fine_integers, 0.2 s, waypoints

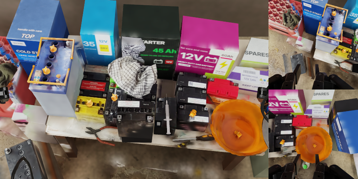R 372 -348 348, 33 -4 -94, -18 -98 -3, 34. L 362 369 377, 41 3 -91, 20 -98 6, 34. Camera 11 10 1049, 49 1 -87, 0 -100 -1
37222,-34843,34772,30777,-2803,5339,3354,36221,36936,37668,30349,3318,6560,3382

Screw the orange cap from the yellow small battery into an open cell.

40474,-30741,33211,30841,-4349,3872,3373,38466,35019,37109,29917,5883,5882,3407
